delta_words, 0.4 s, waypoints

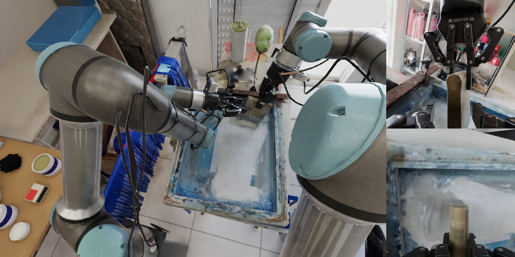R 175 631 491, -42 87 -26, -9 -32 -94, 24. L 110 638 492, 91 41 7, 16 -19 -97, 53. Camera 752, -11 84 53, 99 13 0

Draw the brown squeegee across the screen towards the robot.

R left 2 up 3 near 2 tipaway 1 tipright 1 close 24 L left 32 up 11 tipnear 1 tipleft 1 open 8
